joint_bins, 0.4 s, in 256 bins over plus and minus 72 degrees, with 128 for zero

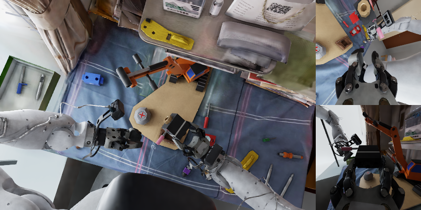R joints -49 -42 -6 -86 -49 -10 -67, 309 -45 213, 36 84 41, 93 -35 -10, 68. L joints -9 -27 58 -121 -7 -27 17, 236 80 216, 16 -94 -31, -53 -34 77, 21. Camera 218 8 1192, 16 4 -99, 27 -96 0

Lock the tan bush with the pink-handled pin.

130 143 128 99 149 135 162 56 139 125 126 137 160 140 148 24
